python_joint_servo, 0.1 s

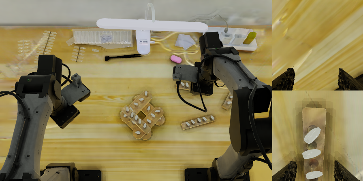R joints 4 105 61 -45 -7 -76, 307 -187 18, 1 11 -99, 99 -17 -1, 47. L joints 1 74 55 -72 0 46, 196 234 112, -1 0 -100, -71 -70 1, 53. Camera 1 22 967, 30 0 -96, -1 -100 0
right.servo_j([0.077, 1.829, 1.068, -0.793, -0.114, -1.331])
right.gripper.move(0.047)
left.servo_j([0.017, 1.293, 0.966, -1.251, 0.002, 0.796])
left.gripper.move(0.053)

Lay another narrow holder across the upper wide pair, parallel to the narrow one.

right.servo_j([0.089, 1.833, 1.056, -0.771, -0.115, -1.315])
right.gripper.move(0.044)
left.gripper.move(0.054)
